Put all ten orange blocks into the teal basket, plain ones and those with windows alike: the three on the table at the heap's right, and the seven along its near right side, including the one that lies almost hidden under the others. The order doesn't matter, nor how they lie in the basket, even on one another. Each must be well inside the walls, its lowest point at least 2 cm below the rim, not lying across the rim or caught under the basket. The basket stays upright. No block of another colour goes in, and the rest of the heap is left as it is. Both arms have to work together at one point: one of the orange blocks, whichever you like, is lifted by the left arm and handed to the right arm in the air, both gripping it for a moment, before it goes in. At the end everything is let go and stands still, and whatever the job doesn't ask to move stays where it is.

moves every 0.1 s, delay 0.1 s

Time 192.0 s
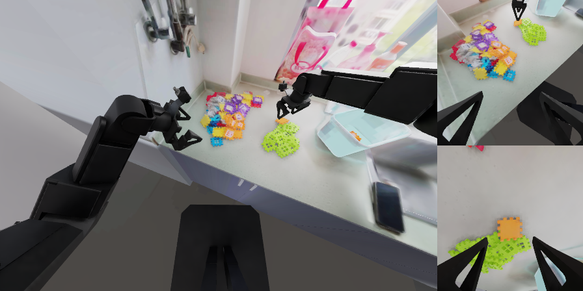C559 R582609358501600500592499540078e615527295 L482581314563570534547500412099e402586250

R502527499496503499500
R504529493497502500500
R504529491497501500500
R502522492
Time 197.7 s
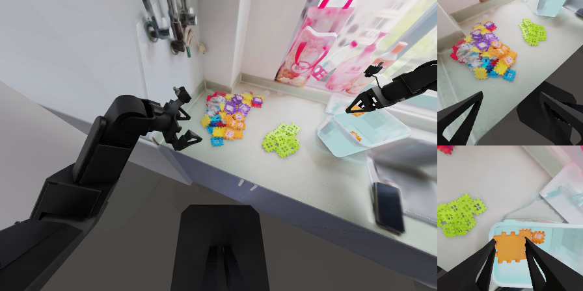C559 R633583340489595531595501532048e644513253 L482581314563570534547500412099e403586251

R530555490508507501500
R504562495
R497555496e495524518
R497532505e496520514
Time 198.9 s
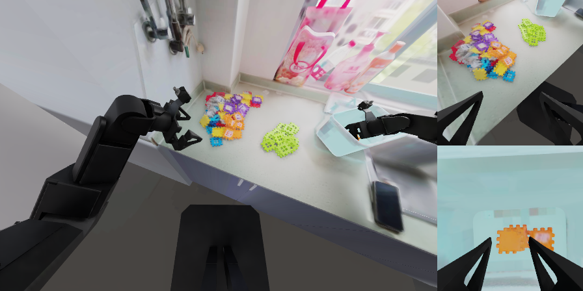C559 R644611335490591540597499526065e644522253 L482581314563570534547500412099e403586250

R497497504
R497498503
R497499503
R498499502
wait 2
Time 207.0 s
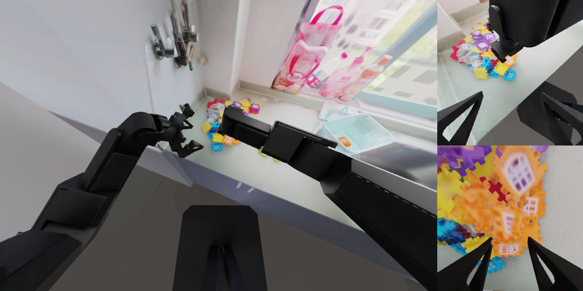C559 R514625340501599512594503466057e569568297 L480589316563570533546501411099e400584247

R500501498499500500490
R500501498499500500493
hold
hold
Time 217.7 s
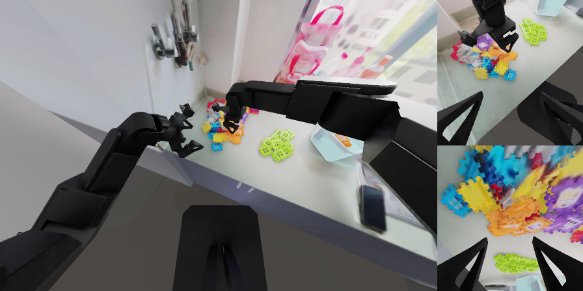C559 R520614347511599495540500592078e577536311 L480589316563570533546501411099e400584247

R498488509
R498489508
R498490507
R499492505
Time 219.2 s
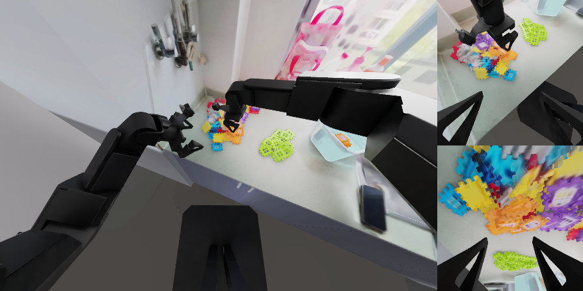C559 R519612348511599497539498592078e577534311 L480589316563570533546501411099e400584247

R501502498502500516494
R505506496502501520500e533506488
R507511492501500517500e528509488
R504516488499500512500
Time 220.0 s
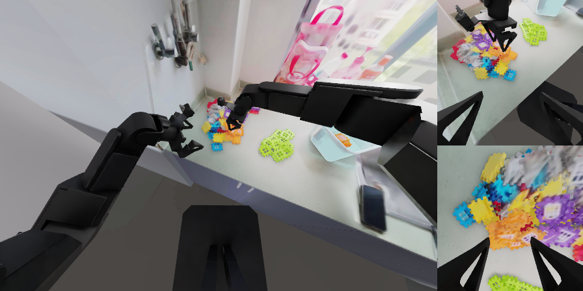C559 R517613351478597506538503592071e587537308 L480589316563570533546501411099e400584247

R503510493
R503510493
R503510493
R503510493
R502507495
R502503498
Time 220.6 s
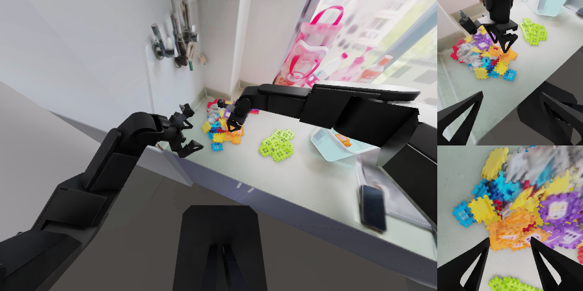C559 R517615349478598504539505592071e587538307 L480589316563570533546501411099e400584247

hold
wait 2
R502505498499500501500
R502510497
R502514497
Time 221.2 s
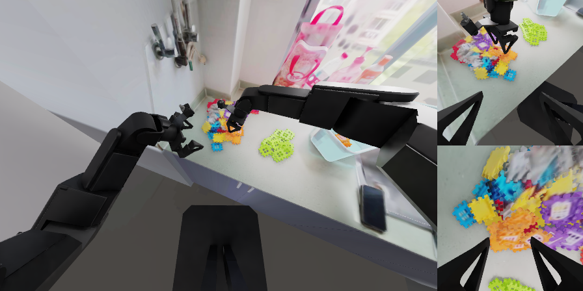C559 R517616349477597504538505592071e587538307 L480589316563570533546501411099e400584247

R500514497
R498512498
R495510498
R493507498
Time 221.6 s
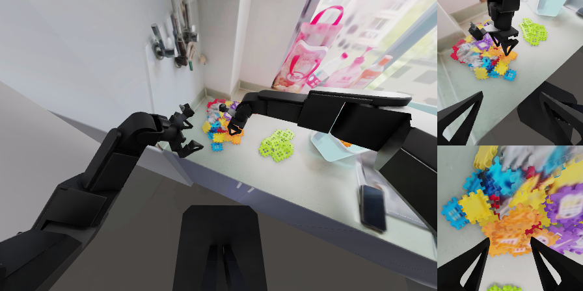C559 R518621349478597504539505592071e587541306 L480589316563570533546501411099e401584247

R494508497
R494508497
R494508496
R496508495499499500495
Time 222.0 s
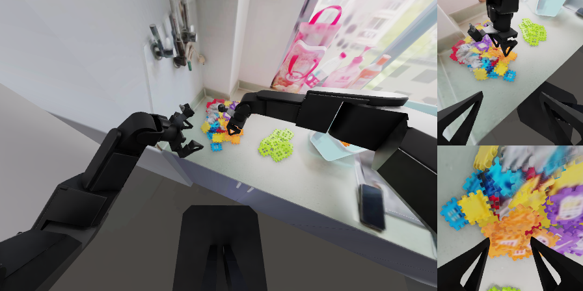C559 R517621349477597504538505592071e586541307 L480589316563570533546501411099e401584247

R496508495499499500495
R496508495499500500490
R496508493498500500490
R496507492498499500490
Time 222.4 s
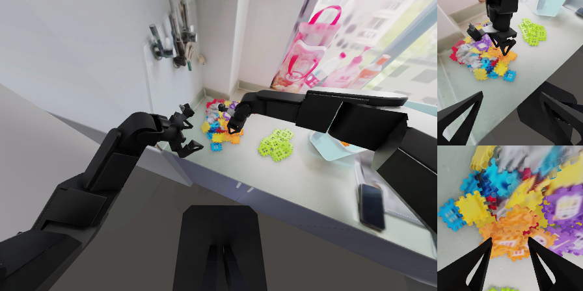C559 R517621351477597505539504592060e586541307 L480589316563570533546501411099e400584247

R496508491498499500490
R496508491498499500491
R496508491498499499494
R496508491498499499495
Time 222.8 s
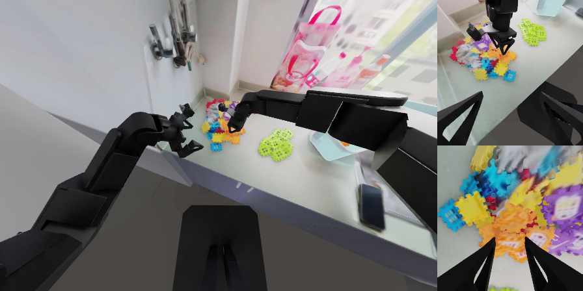C559 R517621351476597505539505592050e586541307 L480589316563570533546501411099e400584247

R495508491498498500495
R495507491498498500495
R496508492498499499505
R496508492
R496508492
R496508492
R496508492
R496507492
R496508492
R496507492
R496508492
R495508492
R496508492
R496508492
R496508492
R496508492
R496507492
R496507492
R496508492
R496507492
R496507492
R496508492
R498503495
R501499497
R501499498499499500514
R501499498499500500511
R502495499499500500507
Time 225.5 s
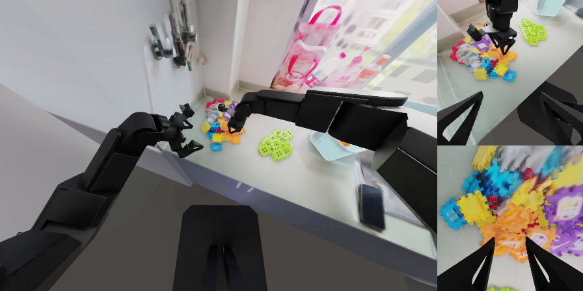C559 R517621350476597504538506592056e585541307 L480589316563570533546501411099e400584247

R504491500
R505483500500501499513
R507476501501500500513
R507472502501499501507
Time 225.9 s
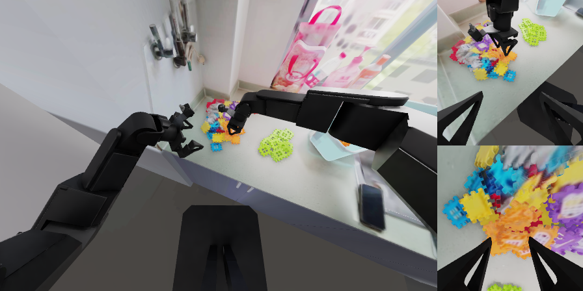C559 R518621348478597502538507592068e586540307 L480589316563570533546501411099e400584247

R506468506
R501472508503500502500
R498479506503500502500
R500486505
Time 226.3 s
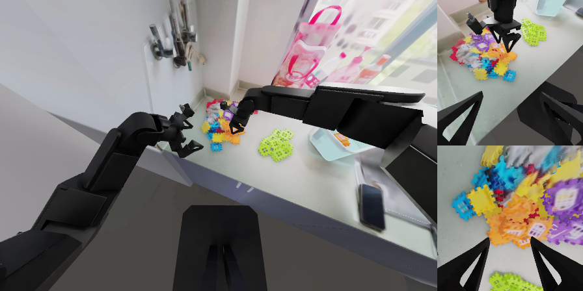C559 R520616348478598501538507592071e589538306 L480589316563570533546501411099e400584247

R500486505
R501487505
R501487505
R500488506
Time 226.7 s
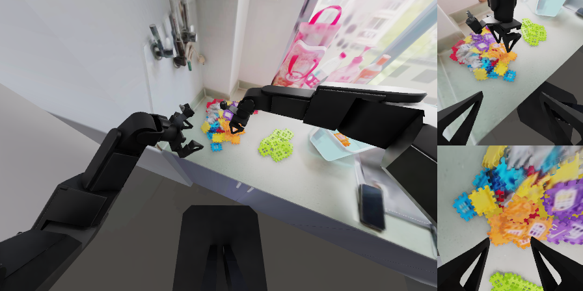C559 R520615348478597502538507592071e590537306 L480589316563570533546501411099e400584247

R499491504
R499496501
hold
hold
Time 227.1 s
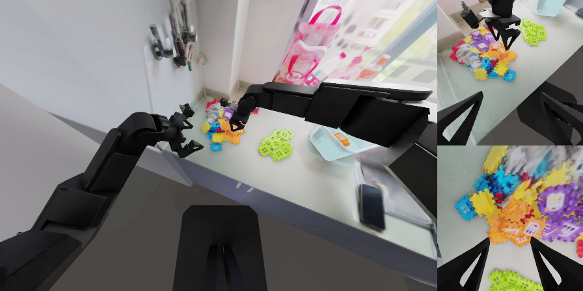C559 R520613349477597503538506592071e590536306 L480589316563570533546501411099e400584247

hold
R501499501498506500496
R501499503498512500500
R501499504497520500500
R501500501494526501500
R500503499493528501500
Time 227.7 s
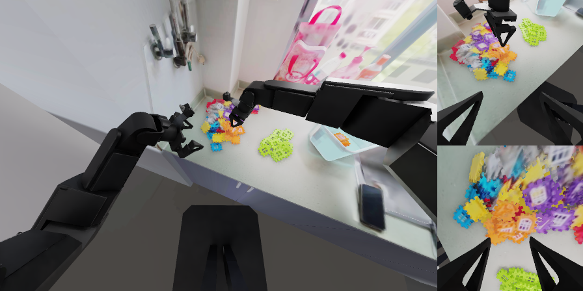C559 R521609354479598507564509576067e591537306 L480589316563570533546501411099e400584247

R501507497492530501500
R499505499493531501500e495521495
R495503499493531501500e491521497
R490503499493531502500
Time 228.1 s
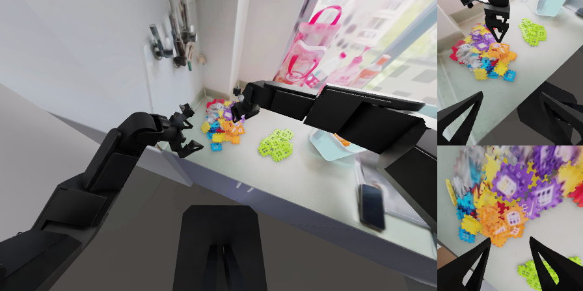C559 R527610356483598508593513534067e591542304 L480589316563570533546501411099e400584247

R487502499493529502500
R489502500494530502500
R493504502493531501500
R495506502492531501500
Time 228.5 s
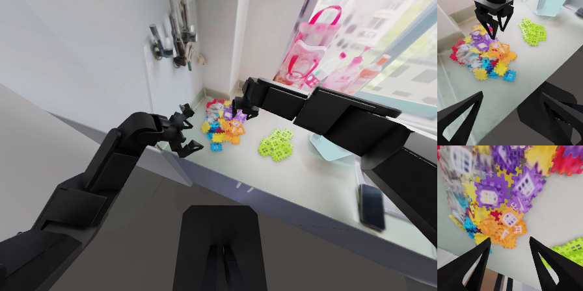C559 R526608357485599507598516488067e585546305 L480589316563570533546501411099e400584247

R497507504493533500500
R496507503494528501500
R494509501494522501500
R495516499495513501500
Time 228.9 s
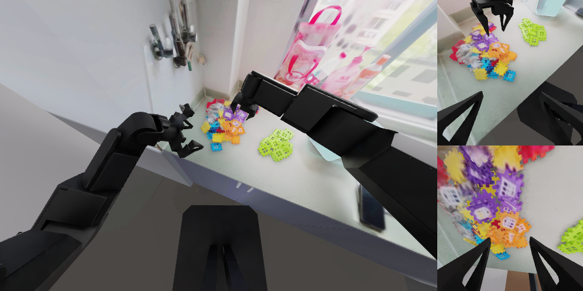C559 R526607360488599507585514449067e579550306 L480589316563570533546501411099e400584247

R494521498497505501500
R495525495497502500500
R494525494497501499500
R494517495
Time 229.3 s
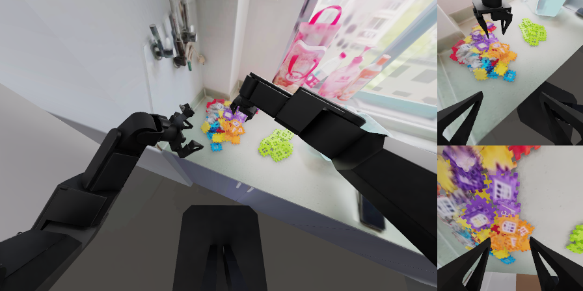C559 R526612360487599506582514445067e576553305 L480589316563570533546501411099e400584247

R494511495
R496508496
R496508496
R496508496
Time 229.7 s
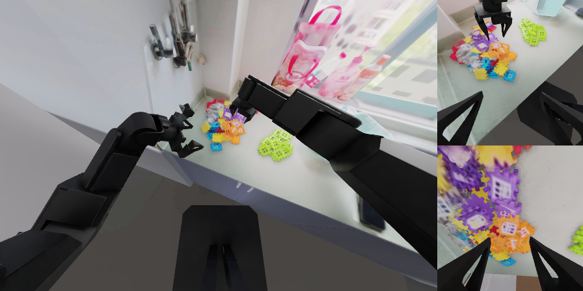C559 R525614360488599505582513444067e575554305 L480589316563570533546501411099e400584247

R497507497
R498503498
hold
hold
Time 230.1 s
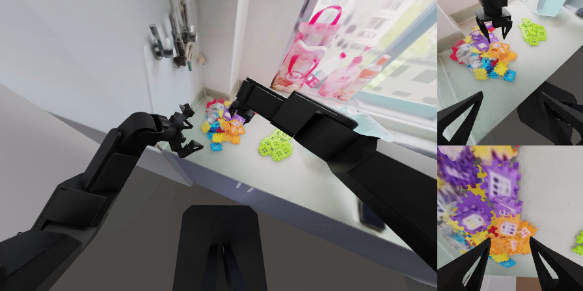C559 R524615359488599505582513445067e574555305 L480589316563570533546501411099e400584247

hold
R499505500499499499500
R499511500499498498500
R500514500499498497500
R500516498499499497500
R500516497
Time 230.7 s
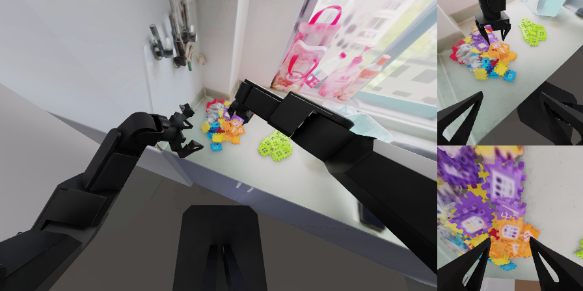C559 R524619360489599504583511446067e572556305 L480589316563570533546501411099e400584247

R500515497
R501511498
R502508499
R501504500
